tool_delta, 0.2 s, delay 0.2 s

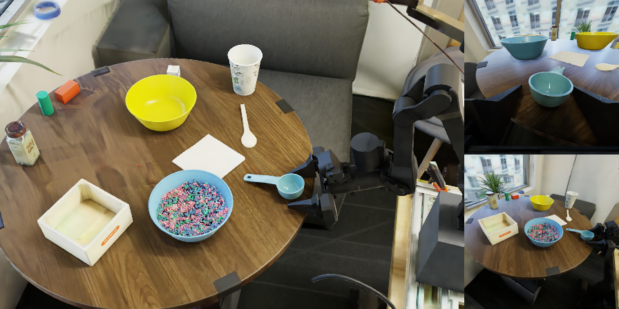R 132 912 702, -96 28 -1, 1 6 100, 85. Camera 928, 0 75 66, 100 0 0

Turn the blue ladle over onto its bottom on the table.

R503502496499500500501
